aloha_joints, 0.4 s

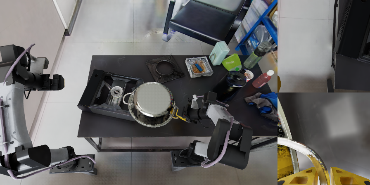R joints -20 75 31 -40 -42 6, 219 -258 62, 31 60 -74, -27 -69 -67, 12. L joints 14 77 97 -83 7 11, 275 348 314, 46 0 -89, 2 -100 1, 94. Camera -124 -13 889, 51 -3 -86, -5 -100 1
[0.239, 1.347, 1.689, -1.451, 0.117, 0.198, 1.00, -0.343, 1.307, 0.539, -0.690, -0.730, 0.100, 0.12]

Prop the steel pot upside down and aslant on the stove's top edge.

[0.239, 1.347, 1.689, -1.451, 0.117, 0.198, 1.00, -0.311, 1.404, 0.467, -0.624, -0.615, 0.165, 0.00]
